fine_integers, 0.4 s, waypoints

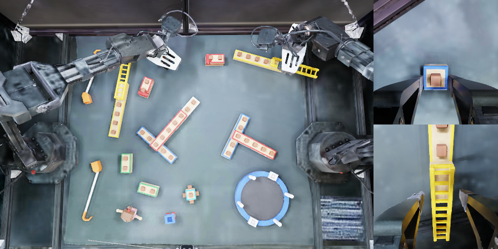R 300 -321 57, -1 -1 -100, 96 -28 0, 44. L 324 78 13, 22 -13 -97, -52 -85 -1, 30. Camera 0 -7 853, 11 1 -99, 0 -100 -1
29969,-32100,5743,25113,18762,-190,4438,32447,7802,1303,29424,-8246,3786,2982

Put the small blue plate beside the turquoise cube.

29966,-32101,5739,25089,18785,-188,4534,29846,5508,5095,28766,-10021,3682,0
